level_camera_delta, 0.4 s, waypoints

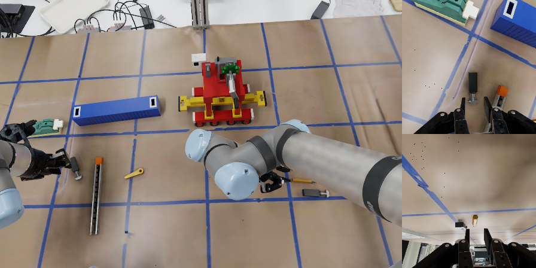R 202 745 199, 78 62 -8, 11 0 99, 27. L -455 721 225, 7 98 19, 89 -14 43, 35. Camera 797, -5 91 41, 100 6 0

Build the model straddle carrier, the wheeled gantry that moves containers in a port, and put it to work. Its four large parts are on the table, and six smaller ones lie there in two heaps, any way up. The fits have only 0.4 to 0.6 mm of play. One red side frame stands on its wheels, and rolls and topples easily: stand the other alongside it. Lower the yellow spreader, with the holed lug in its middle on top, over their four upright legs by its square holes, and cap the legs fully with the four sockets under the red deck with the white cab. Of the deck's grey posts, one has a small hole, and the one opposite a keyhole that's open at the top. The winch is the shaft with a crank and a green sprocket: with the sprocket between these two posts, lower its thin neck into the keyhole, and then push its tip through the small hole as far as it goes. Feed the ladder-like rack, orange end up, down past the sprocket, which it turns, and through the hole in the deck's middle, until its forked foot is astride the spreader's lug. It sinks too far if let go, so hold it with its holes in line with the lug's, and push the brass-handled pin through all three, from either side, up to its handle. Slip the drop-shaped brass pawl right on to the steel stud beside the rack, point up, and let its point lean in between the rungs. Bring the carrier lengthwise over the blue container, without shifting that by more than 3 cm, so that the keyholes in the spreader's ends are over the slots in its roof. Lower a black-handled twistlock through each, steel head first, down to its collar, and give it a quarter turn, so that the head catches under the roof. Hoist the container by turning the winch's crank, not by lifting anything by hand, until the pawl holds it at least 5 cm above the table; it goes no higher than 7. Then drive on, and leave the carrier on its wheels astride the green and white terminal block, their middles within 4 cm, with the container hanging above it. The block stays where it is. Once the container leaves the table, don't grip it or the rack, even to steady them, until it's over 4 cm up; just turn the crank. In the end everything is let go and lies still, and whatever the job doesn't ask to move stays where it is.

R514510499500500500499 L500499501500500500501
